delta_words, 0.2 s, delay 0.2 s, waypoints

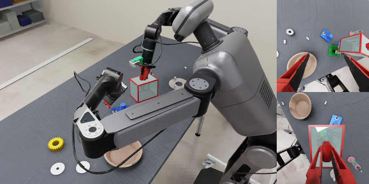R 28 656 947, -20 95 -24, -50 11 86, 20. L -101 656 768, -4 85 52, 66 -37 66, 90. Camera 906, 0 63 78, 100 0 0

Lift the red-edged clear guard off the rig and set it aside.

R left 51 down 11 away 40 cw 1 close 20 L right 0 tipaway 0
